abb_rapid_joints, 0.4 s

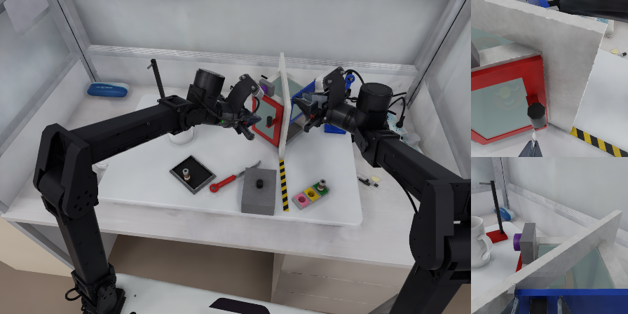R joints 12 105 77 18 -42 -9, 497 -84 204, 58 80 -15, 81 -59 0, 27. L joints -25 103 84 -14 23 16, 451 24 158, 51 -68 -52, -79 -61 1, 0. Camera -110 -37 710, 61 13 -78, 18 -98 -2
T_ROB_R: MoveAbsJ [12.3,105.0,76.6,18.2,-41.6,-8.6], vmax, fine, tool0;
T_ROB_R: g_MoveTo 27.4;
T_ROB_L: MoveAbsJ [-25.0,103.1,84.1,-13.9,22.9,16.0], vmax, fine, tool0;
T_ROB_L: g_MoveTo 0.0;

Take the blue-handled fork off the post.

T_ROB_R: MoveAbsJ [9.4,100.6,72.2,16.8,-44.5,-10.6], vmax, fine, tool0;
T_ROB_R: g_MoveTo 27.7;
